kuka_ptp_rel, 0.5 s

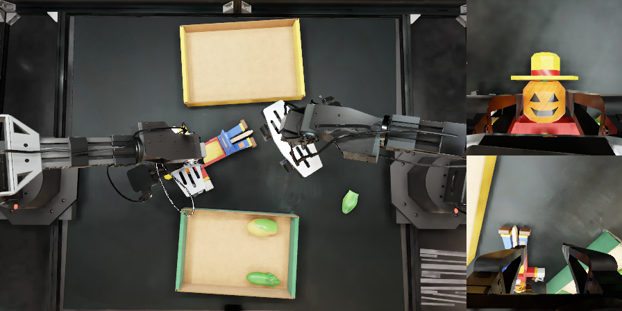R joints -13 5 19 5 60 134, 69 -89 111, -7 12 -99, -86 -52 0, 51. L joints 7 20 19 -2 67 163, 35 125 22, -11 23 -97, 89 46 1, 42. Camera 1 3 847, 7 0 -100, 1 -100 0

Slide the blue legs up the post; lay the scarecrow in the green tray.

R: PTP_REL {A1 4.06, A2 -5.81, A3 10.56, A4 -1.73, A5 -2.58, A6 0.32}
R: GRIP(50.3)
L: PTP_REL {A1 -1.39, A2 -5.12, A3 -3.45, A4 0.08, A5 8.15, A6 -0.17}
L: GRIP(29.5)
